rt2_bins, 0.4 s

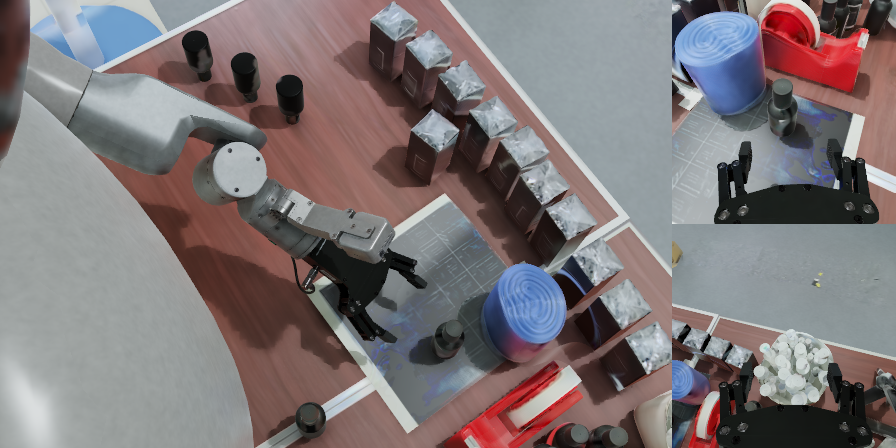R 467 -327 315, 79 23 -57, 27 -96 -2, 69. L 327 -3 76, 41 -76 -51, -88 -47 0, 69. Camera 125 -184 974, 20 32 -93, 85 -53 0

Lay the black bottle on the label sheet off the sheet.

0 128 128 128 128 128 128 0 131 123 125 102 114 135 0
